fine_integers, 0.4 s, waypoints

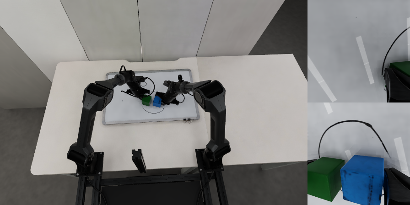R 334 -88 35, 9 29 -95, -33 -89 -31, 0. L 375 37 32, -9 -30 -95, -24 -92 31, 0. Camera -158 -10 998, 46 -2 -89, -4 -100 0
33398,-8780,3474,-27851,4987,-577,0,37460,3732,3209,28022,-3683,-796,0

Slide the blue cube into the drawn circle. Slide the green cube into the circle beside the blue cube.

33217,-8530,3475,-27872,4854,-580,0,36969,3459,3316,27968,-3940,-951,0
